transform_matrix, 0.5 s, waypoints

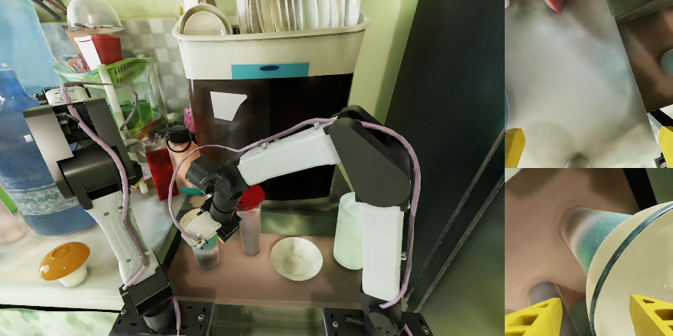R 188 142 174, 24 34 -91, 50 76 41, 46. L 254 405 290, 24 -9 -97, -35 -94 0, 94. Camera -247 -6 633, 85 8 -52, 7 -100 -4
right matrix: -0.835 0.497 0.237 0.188 0.551 0.764 0.337 0.142 -0.013 0.411 -0.911 0.174; gripper: 0.046
left matrix: 0.905 -0.351 0.241 0.254 -0.338 -0.936 -0.095 0.405 0.258 0.004 -0.966 0.290; gripper: 0.094

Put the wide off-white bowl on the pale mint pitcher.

right matrix: -0.647 0.665 0.374 0.165 0.762 0.582 0.284 0.089 -0.029 0.469 -0.883 0.217; gripper: 0.047
left matrix: 0.904 -0.351 0.242 0.254 -0.338 -0.936 -0.096 0.405 0.260 0.005 -0.966 0.289
